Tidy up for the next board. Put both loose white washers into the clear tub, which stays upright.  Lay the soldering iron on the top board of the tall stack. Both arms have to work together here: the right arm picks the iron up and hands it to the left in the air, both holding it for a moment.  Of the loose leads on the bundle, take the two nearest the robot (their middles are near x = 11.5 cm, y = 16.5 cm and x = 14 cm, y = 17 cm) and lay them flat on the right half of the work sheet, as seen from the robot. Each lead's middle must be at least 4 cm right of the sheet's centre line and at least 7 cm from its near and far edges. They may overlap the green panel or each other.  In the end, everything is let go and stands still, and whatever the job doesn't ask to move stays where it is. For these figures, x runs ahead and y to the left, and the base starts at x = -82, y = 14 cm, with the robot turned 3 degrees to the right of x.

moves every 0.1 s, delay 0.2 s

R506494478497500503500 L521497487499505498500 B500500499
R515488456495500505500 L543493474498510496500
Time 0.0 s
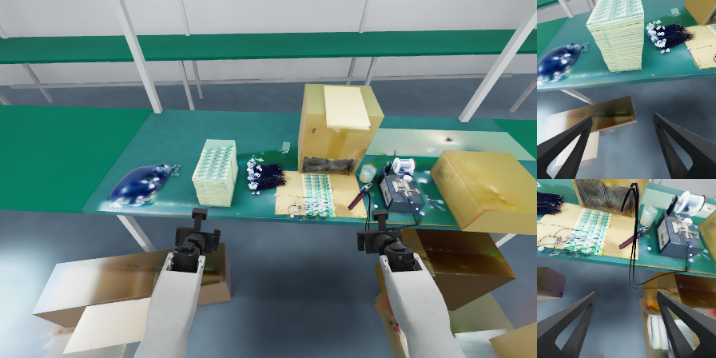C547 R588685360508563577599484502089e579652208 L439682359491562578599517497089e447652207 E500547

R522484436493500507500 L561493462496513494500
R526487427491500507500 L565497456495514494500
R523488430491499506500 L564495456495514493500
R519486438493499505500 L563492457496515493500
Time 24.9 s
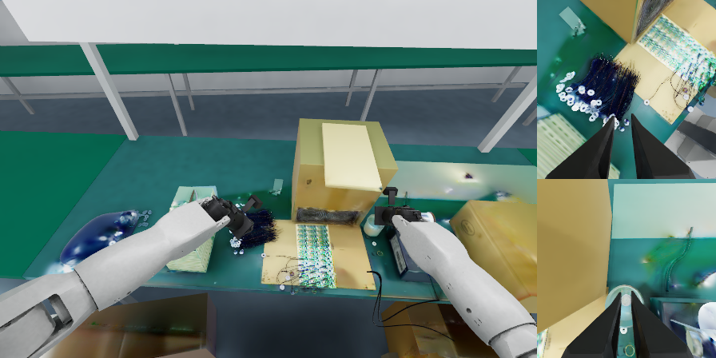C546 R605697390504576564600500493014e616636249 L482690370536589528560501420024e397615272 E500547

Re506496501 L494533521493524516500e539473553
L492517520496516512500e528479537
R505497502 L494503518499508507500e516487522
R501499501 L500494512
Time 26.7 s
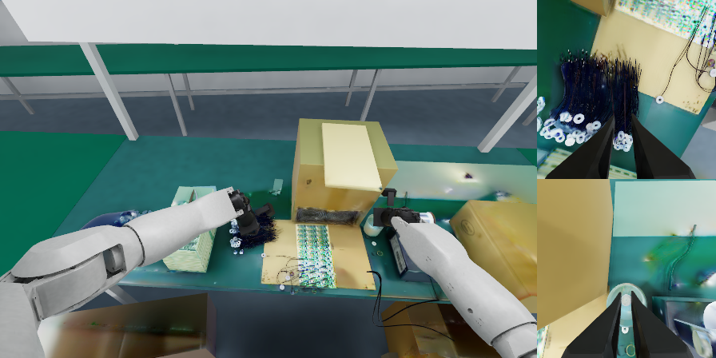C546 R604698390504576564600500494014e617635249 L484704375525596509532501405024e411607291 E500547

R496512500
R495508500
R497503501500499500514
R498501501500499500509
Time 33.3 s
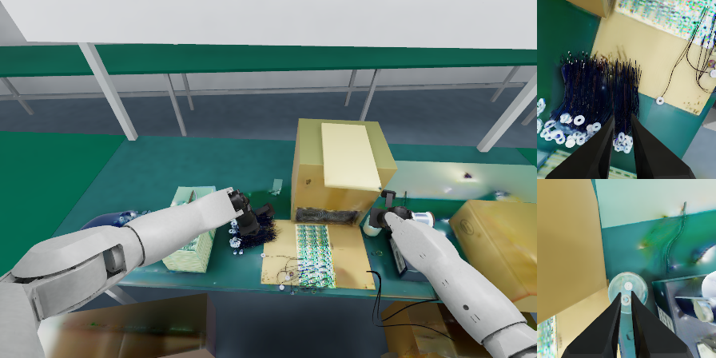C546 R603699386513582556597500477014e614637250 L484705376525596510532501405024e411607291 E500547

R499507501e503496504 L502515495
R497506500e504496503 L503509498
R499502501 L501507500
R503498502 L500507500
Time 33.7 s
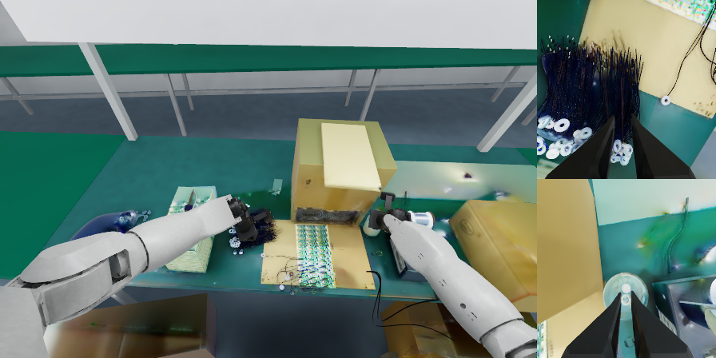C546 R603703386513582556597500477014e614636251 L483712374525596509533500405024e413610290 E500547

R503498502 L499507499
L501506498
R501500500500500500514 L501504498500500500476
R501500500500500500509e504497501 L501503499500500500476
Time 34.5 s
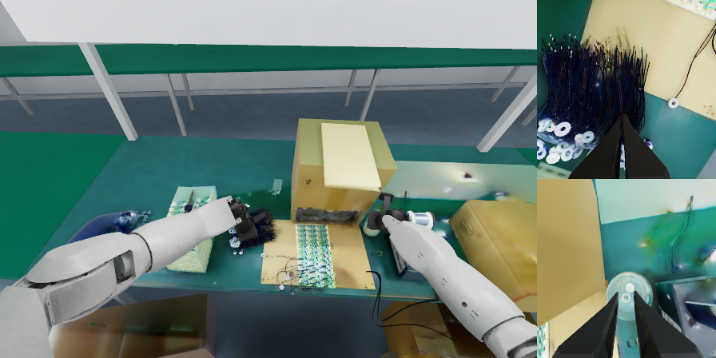C546 R603703387513582556597500477023e616635252 L482714375525596511533502406002e414611290 E500547

R502487489500498500500 L502486496
R505473479501497500500 L503469497
R516470457502492500509 L524462499504502500498
R527478439501489499509 L537462507509502501498
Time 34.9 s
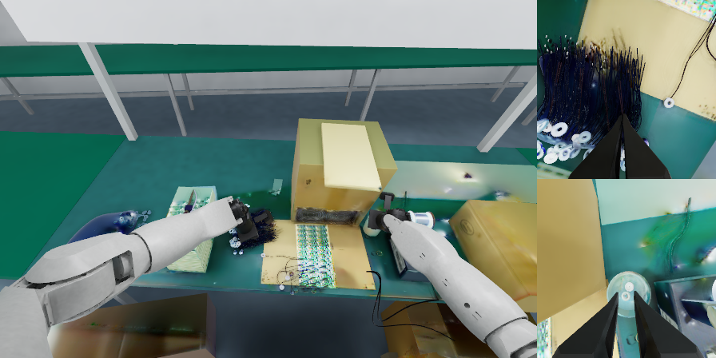C546 R602699385512582557598501478023e618634249 L484712372525596509532500405002e414611290 E500547

R526482423500486498529e570461433 L555474506510503501498
R523480414501485498525e573449429 L571487500509506501498
R516476418502485499531e567444434 L576495499509506501498
R512475422502486499519e561440439 L576497496508505500498
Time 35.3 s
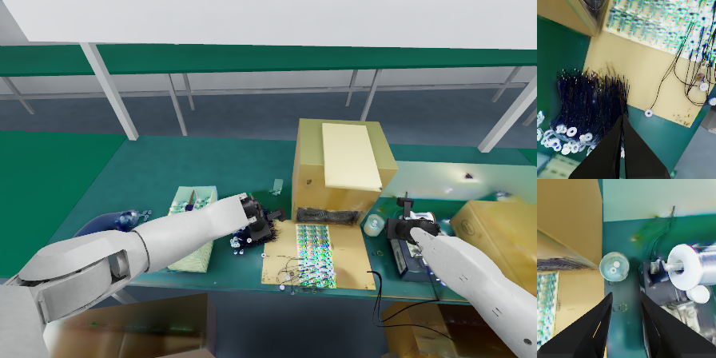C546 R609691369506580560599501488046e634628234 L497703372523596516529509405002e414610291 E500547

R509482438501489499511e547451455 L545500496505503500498
R504489455500492499500e531464470 L542500498506503501498
R500496473499495499500e517479484 L548499502508503502498
R499502489 L561499502509503502498
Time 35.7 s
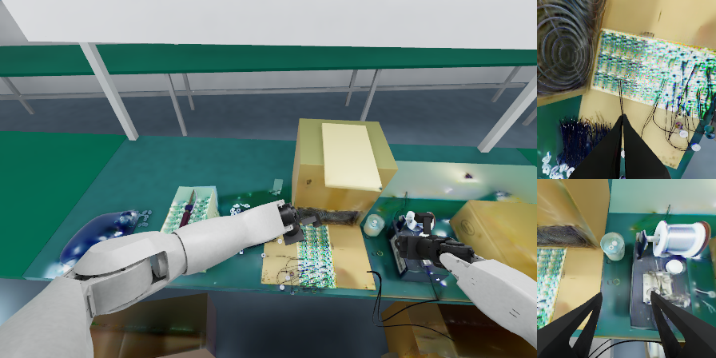C546 R613684351500578562600500499071e648616219 L524702369525594523522517404002e430615294 E500547

R497500499 L578497493508505500498
R497500500 L579497492508506500498
R497501499 L573498495509505501498
R498501499 L558503499507503501498
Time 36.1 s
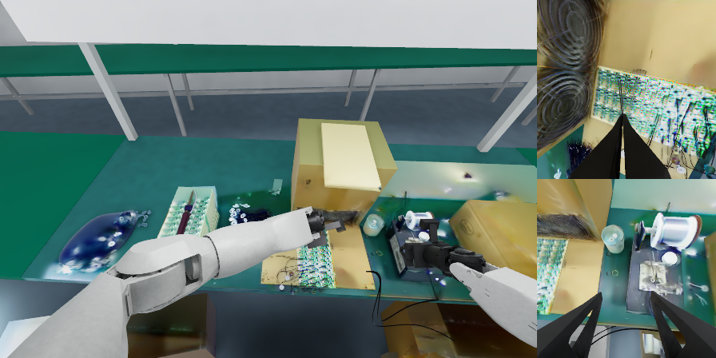C546 R614683347499579562600499502071e652611216 L545703368523592532517528406002e446618295 E500547

R498501499 L547507500506502501498
L525513502503501500498
L510517503
L499511505
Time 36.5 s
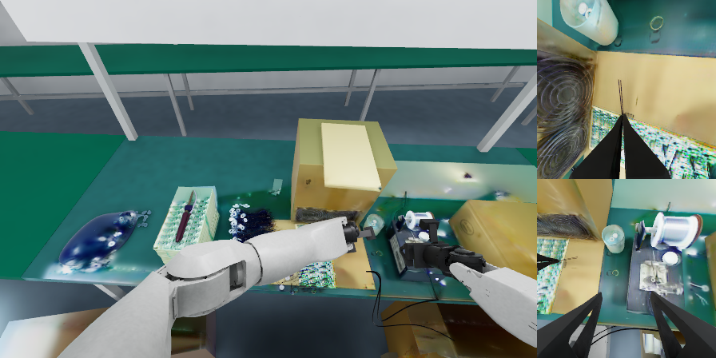C546 R614683347499579562600499502071e652611216 L567705365524589538513536407002e465620294 E500547

L495504506
L498497505
L498496506
L500496505
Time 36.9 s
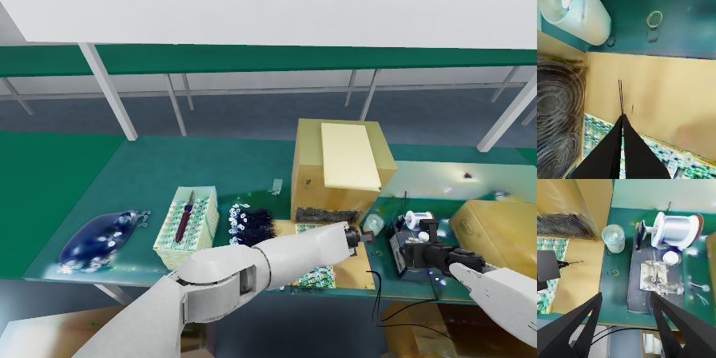C546 R614684346499579562600500502071e652611216 L568710365524590538513535407002e469622292 E500547

L499498503
L499499502
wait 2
L498506503
L497512506
L496515506
L498513503
L503509498
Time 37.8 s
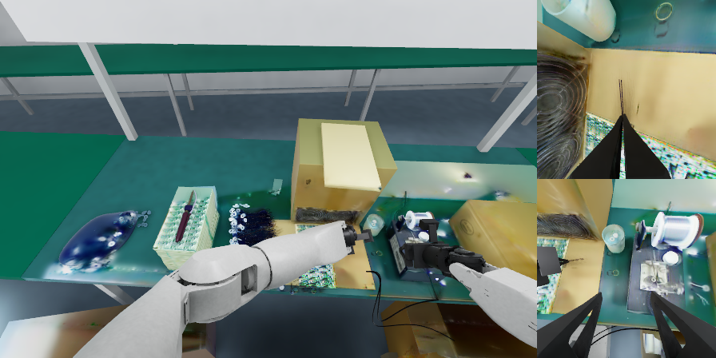C546 R614684346499579562600500502071e652611216 L566712369523589539514537408001e470622292 E500547

L505507495
L504504495500501500514
L502503497500500500513
L501502497500500500510
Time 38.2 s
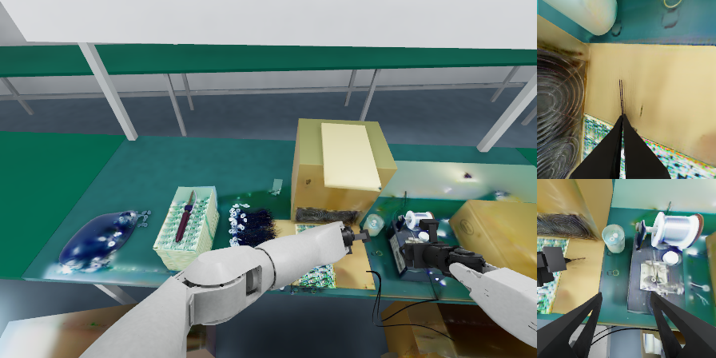C546 R614684346499579562600500502071e652611216 L566715369524589539513537408002e472622291 E500547

L501502497
L501501498
L501501498
L500483498
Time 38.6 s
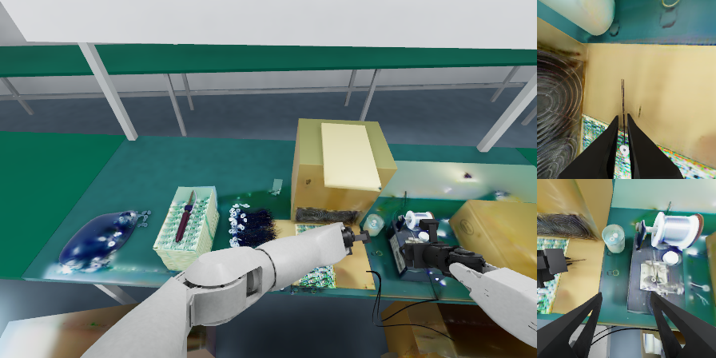C546 R614684346499579562600500502071e652611216 L566715369523589539513537408013e471622291 E500547

L499465499498499500500
L478457503496498499500
L454455515496496498500
L427471520494493499505e433490508
L413488517492492500505e431493501
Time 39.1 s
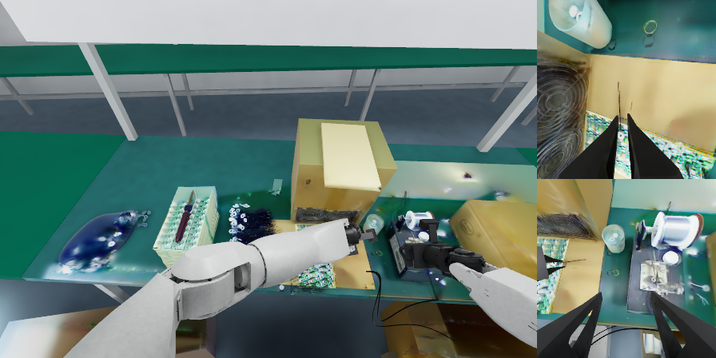C546 R616683347498579562600500503071e655610216 L568703365525590535514533407013e466619293 E500547

L411495515492492499505e433492498
L414498509491493499500e437489496
L417495510491493499500e441486495
L417493513492493499500
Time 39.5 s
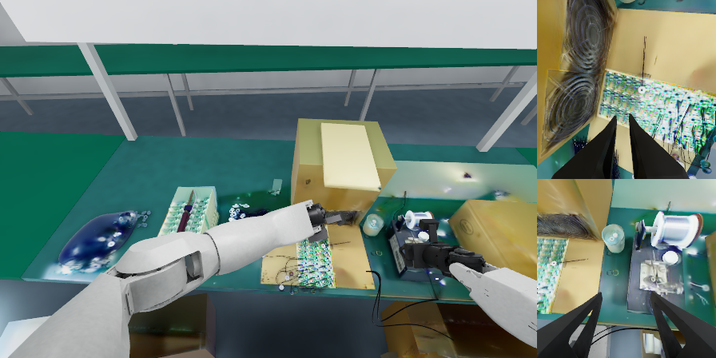C546 R616683347498579562600500503071e655610216 L541698371523593529523524406018e444616294 E500547

L419491516493493498506
L423491515493493498506
L426492512493494498506
L426493511493494499500
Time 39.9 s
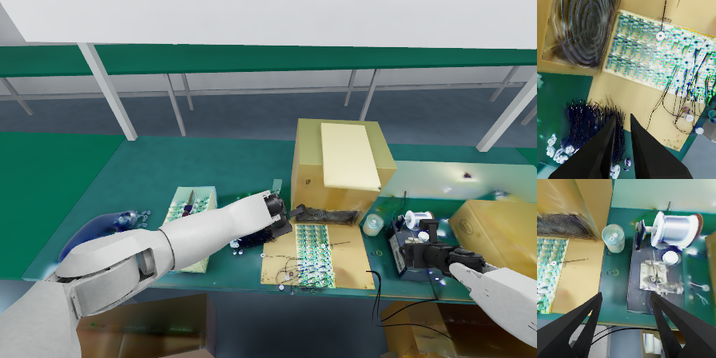C546 R616683347498579562600500503071e655610216 L510697373523595519531511406023e424611292 E500547

L441505510495495499500
L456517510497496500500
L479520505
L499517497
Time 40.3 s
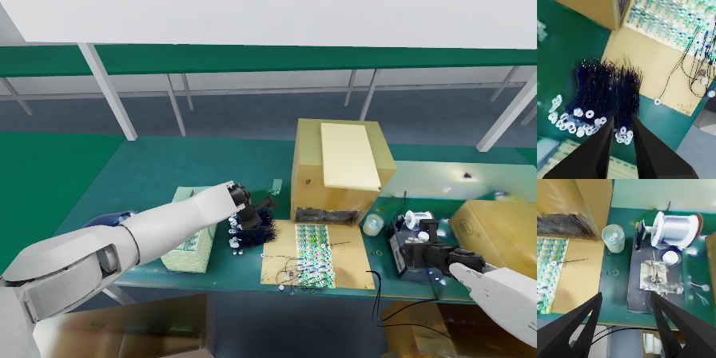C546 R616683347498579562600500503071e655610216 L485697378524596513538503408026e412606289 E500547

L508512496
L506508497
L502504499
hold
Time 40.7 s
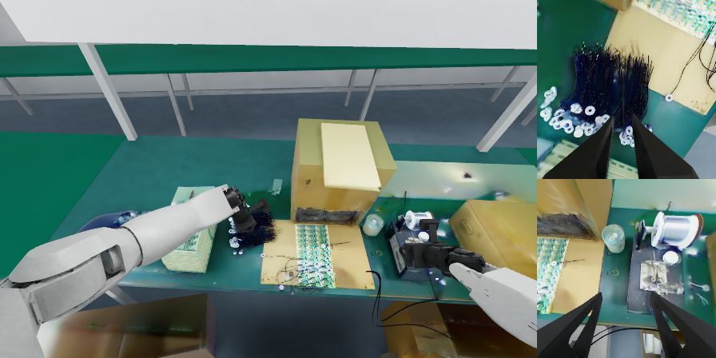C546 R616683347498579562600500503071e655610216 L482703378524596512539501408026e413607289 E500547

hold
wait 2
L499509501
L498518501
L498521500
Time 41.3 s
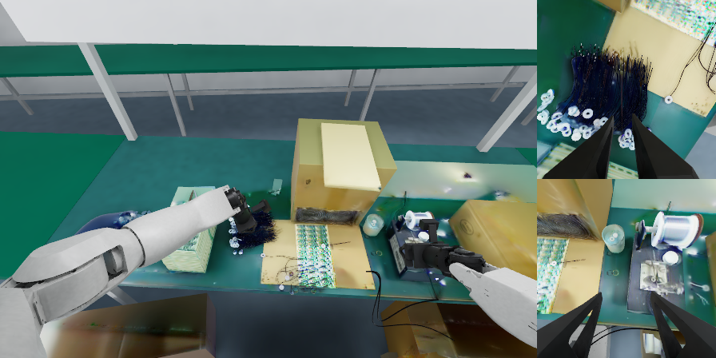C546 R616683347498579562600500503071e655610216 L483703378524596512539501408026e415608289 E500547

L503518498
L504512499
L503507501
L501505501
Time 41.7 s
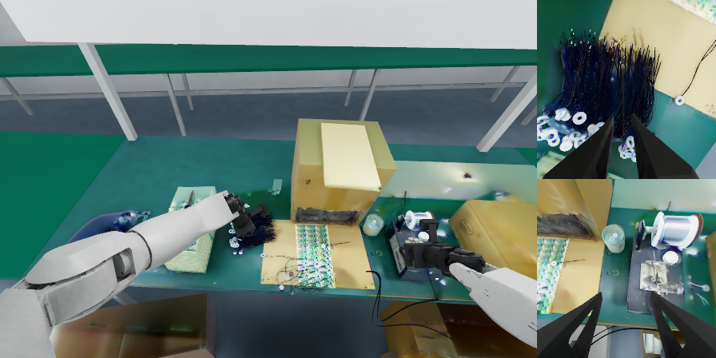C546 R616683347498579562600500503071e655610216 L481711378524596511539501408026e417610289 E500547

L500505501
L501505500
L502505500
L502503500500500500473
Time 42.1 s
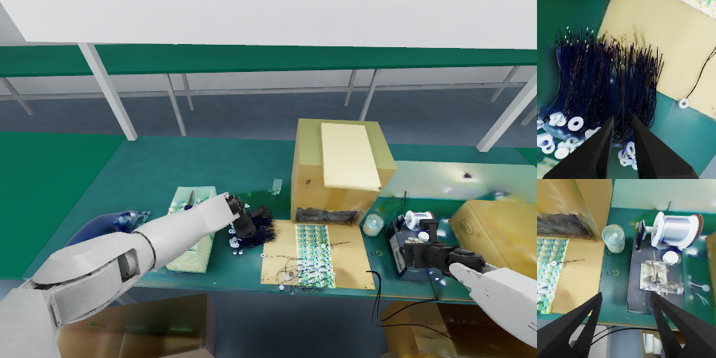C546 R616683347498579562600500503071e655610216 L482713379524596511539501408026e419611289 E500547

L502502500500500500473
L502503497499500500485
L503503494
L503503494
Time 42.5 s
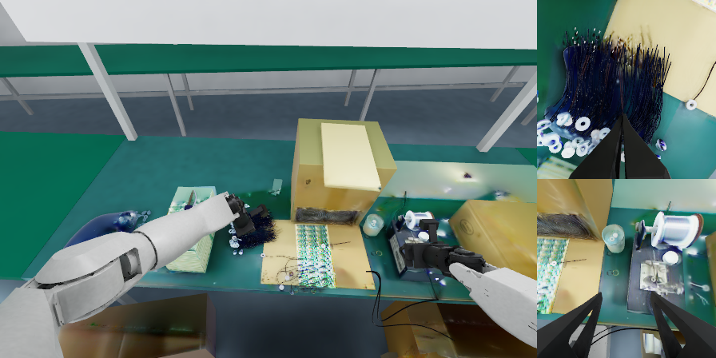C546 R616683347498579562600500503071e655610216 L481713381524596513539503408001e420611289 E500547

L503503495
L503486496500501500499
L504468496
L525462494504503500499
